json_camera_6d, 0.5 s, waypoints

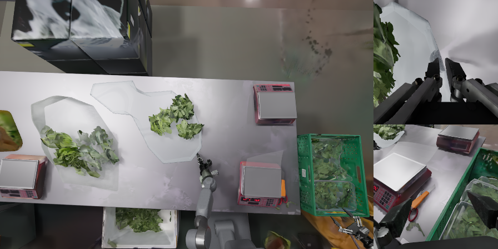R 933 548 1086, -45 -62 65, 83 -56 4, 88. L 88 241 1421, -24 -60 77, 21 74 64, 12. Camera 1458, 0 -13 -99
{"right": {"position": [0.933, 0.548, 1.086], "rotation": [-0.335, -0.558, -0.759, 0.830, -0.556, 0.043], "gripper": 0.088}, "left": {"position": [0.088, 0.241, 1.421], "rotation": [0.948, -0.315, 0.046, 0.215, 0.739, 0.639], "gripper": 0.012}}

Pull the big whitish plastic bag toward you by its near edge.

{"right": {"position": [0.933, 0.548, 1.086], "rotation": [-0.335, -0.558, -0.759, 0.830, -0.556, 0.043], "gripper": 0.088}, "left": {"position": [0.217, 0.281, 1.415], "rotation": [0.963, -0.267, 0.039, 0.182, 0.750, 0.637], "gripper": 0.000}}
